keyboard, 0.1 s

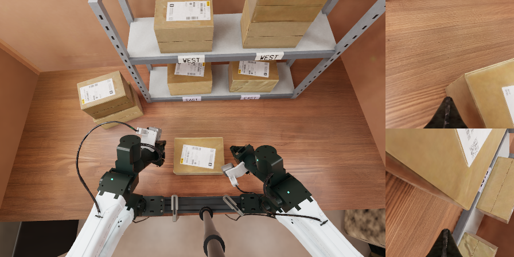R 128 674 153, -48 61 63, -44 -79 43, 0. L -135 662 172, 43 67 61, 90 -25 -36, 0. Camera 786, -4 94 33, 100 4 0

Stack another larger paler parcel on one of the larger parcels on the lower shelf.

-
